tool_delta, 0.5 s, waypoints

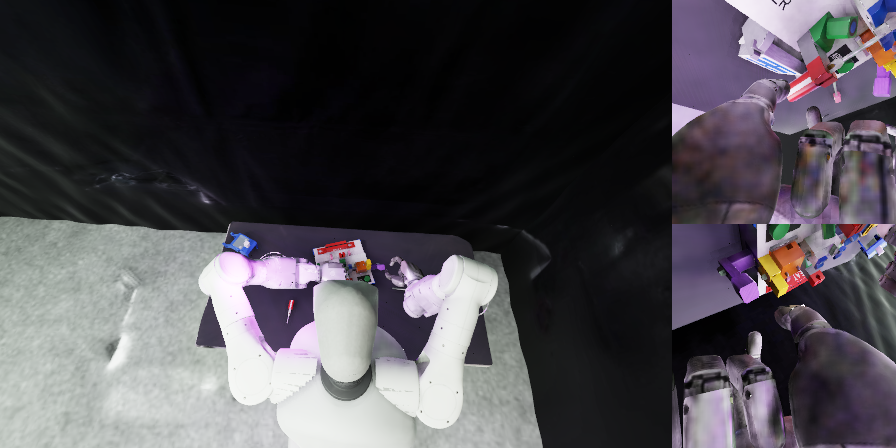R 247 1174 529, -57 71 42, -58 2 -81, 26, tips -39 -77 198, -35 -109 197, -18 -75 99, 1 -78 91, 19 -87 80. L 76 1204 466, 45 89 13, 86 -47 22, 30, tips -44 76 197, -42 114 197, -17 75 101, 3 76 93, 21 82 84. Camera 1324, 2 85 53, 100 -2 0

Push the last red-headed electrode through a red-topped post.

R500500500500500500501t500500500i500500500 L509343445537490531503t500500500i500500500
